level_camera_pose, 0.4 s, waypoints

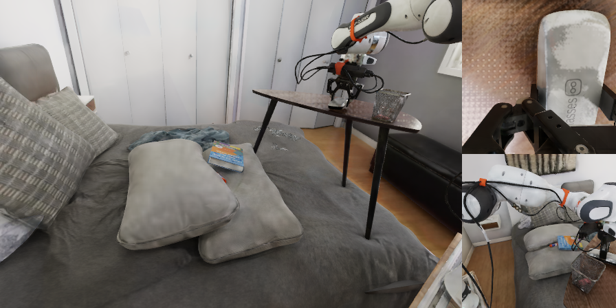R 498 254 1077, 4 99 12, -80 -4 60, 63. Camera 245, 3 44 90, 100 -6 0
R624563519504599512420496560063

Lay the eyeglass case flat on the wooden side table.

R624565520504599513421495560023
